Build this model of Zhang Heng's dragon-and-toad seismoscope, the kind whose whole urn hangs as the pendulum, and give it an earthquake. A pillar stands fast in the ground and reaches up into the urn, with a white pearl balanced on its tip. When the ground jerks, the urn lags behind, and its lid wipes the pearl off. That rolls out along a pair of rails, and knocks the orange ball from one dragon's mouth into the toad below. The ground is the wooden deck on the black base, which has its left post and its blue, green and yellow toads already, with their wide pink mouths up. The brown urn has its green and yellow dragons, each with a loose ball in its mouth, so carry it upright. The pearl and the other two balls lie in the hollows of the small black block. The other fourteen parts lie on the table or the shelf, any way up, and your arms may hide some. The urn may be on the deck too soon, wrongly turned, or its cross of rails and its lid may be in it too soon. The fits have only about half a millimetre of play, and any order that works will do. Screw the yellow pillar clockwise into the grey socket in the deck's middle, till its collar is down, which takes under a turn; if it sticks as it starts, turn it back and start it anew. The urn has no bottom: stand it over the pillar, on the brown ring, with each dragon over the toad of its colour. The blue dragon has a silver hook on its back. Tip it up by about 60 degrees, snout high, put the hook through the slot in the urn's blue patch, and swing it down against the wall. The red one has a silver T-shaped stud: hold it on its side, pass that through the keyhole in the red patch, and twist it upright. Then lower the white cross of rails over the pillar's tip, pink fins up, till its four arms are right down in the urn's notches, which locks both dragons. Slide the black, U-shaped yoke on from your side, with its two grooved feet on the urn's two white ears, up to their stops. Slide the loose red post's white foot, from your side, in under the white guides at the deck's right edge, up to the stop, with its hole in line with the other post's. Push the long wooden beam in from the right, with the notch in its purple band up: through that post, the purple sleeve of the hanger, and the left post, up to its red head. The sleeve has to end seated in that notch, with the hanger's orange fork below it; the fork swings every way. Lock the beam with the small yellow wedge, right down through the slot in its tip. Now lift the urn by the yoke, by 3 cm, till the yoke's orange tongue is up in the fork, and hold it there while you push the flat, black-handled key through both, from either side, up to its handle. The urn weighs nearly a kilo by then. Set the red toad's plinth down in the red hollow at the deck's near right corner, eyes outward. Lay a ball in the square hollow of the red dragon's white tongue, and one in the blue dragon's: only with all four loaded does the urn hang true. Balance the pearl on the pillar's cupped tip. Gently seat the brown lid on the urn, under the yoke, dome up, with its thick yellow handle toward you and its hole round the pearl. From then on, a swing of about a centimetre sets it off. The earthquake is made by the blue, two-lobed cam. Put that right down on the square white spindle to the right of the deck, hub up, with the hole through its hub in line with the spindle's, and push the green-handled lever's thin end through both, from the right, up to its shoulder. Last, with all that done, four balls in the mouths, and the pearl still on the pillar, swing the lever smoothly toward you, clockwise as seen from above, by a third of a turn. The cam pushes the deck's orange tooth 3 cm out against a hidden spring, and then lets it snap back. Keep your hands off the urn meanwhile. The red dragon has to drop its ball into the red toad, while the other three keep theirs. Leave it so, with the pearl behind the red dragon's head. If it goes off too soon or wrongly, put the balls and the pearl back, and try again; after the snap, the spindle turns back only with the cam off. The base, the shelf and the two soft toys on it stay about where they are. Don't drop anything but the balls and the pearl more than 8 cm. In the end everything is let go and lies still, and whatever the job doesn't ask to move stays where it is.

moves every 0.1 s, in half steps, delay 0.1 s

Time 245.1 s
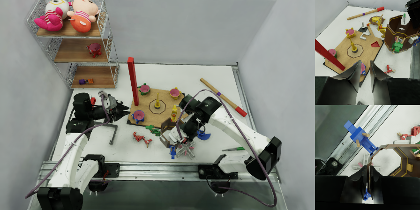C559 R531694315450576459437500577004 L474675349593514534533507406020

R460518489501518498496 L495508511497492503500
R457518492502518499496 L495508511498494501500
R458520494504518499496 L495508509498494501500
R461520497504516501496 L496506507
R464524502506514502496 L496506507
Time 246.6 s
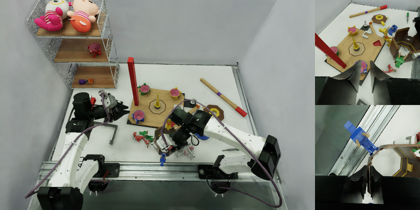C559 R522702309448576461444504583004 L473675350592515537536506407020

R492508512510502503496
R492506512510502503496
R493506510510502503496 L501504498
R493506510510502503496
R493506510508502502496 L501504498
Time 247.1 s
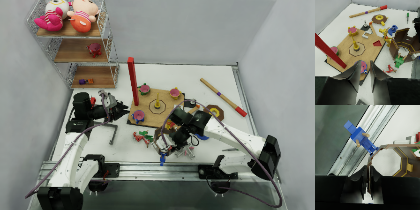C559 R522703309448576462444503583004 L473675350592515537536506407020

R495504509506502502496 L501504498
R496502507
R497502503
hold
hold
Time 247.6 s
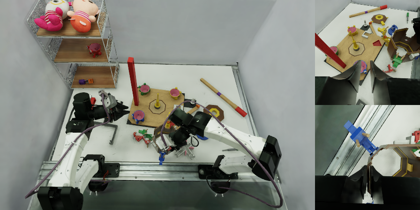C559 R521704311447577465445500584004 L473676350592515537536506407020

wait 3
R500502500
R498506501
R498512501499500502496
R498518501
R498524501
R496522501502500501496
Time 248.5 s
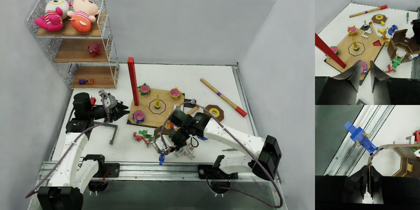C559 R521706310447577465445501584004 L473676350592515537536506407020

R494518500
R494514500508500500496
R494512498510502501496
R497508497513502499496
R494506498515504500496
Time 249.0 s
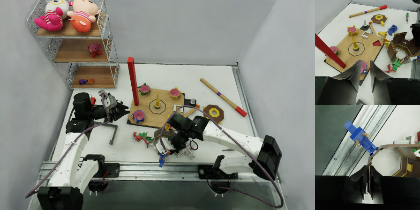C559 R521709309448578466444498583004 L473676350592515537536506407020

R494504500515504498496
R493506502515504498496
R495506505515504498496
R495506505515506498496
R495504505517506499496
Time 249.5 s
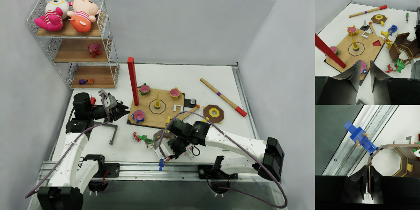C559 R521710306449581471444494582004 L473676350592515537536506407020

R492502506517506499496
R492502508519506499496
R491502510519506499496
R493504510519506499496
R493502510519506499496
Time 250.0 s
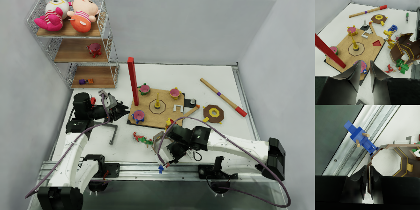C559 R521711303451584476443489581004 L473676350592515537536506407020

R492502512519508499496
R490502514521508500496
R490502514521508500496
R490500514519506499496
R489500516516506500496
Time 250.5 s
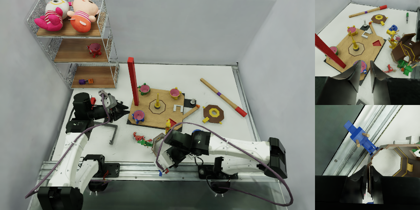C559 R521712301453586481442486580004 L473676350592515537536506407020

R491498518516506502496
R490498522514508502496
R490498522512508503496
R492498523512508503496
R490496522512506503496
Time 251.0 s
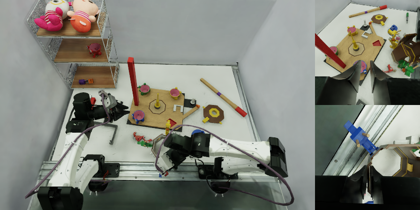C559 R521712301453586483442484580004 L473676350592515537536506407020

R492498521510504503496
R494498515508504502496
R495498509
R496498505
hold
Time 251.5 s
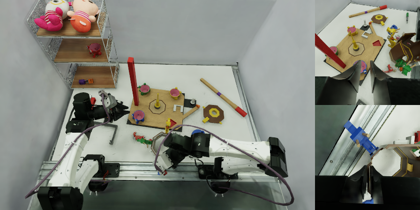C559 R520712303451586488444480581004 L473676350592515537536506407020

hold
hold
hold
hold
hold
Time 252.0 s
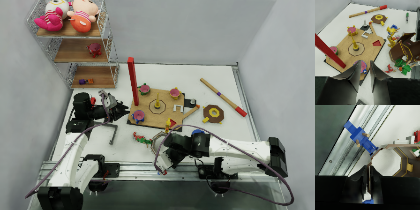C559 R520712303451586488444480581004 L473676350592515537536506407020

hold
hold
hold
hold
hold
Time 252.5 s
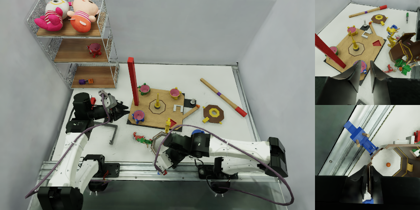C559 R520712303451586488445480581004 L473676350592515537536506407020

hold
hold
hold
hold
hold
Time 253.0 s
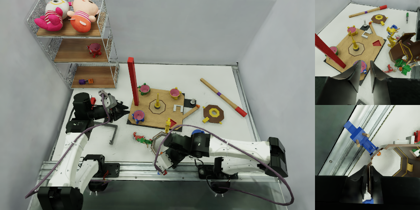C559 R520712303451586488444480581004 L473676350592515537536506407020

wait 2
R502498501498498499496
R502494501494498500496
R503490503492496500496
R503484503487496501496
R505482505485496502496
R507480506483494501496
R508480502481492503496
R509478498479492502496
